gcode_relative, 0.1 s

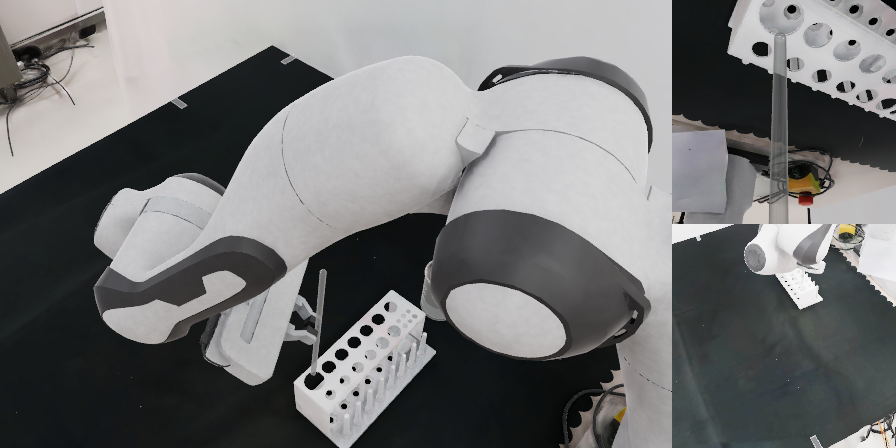R 415 86 230, -71 -43 -56, 52 -86 0, 7. Camera 97 376 907, 46 -49 -74, -73 -69 0

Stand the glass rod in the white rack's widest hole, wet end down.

G91 G1 X-0.6 Y-0.6 Z-9.0 A0.0 B0.0 C0.0 S1.2
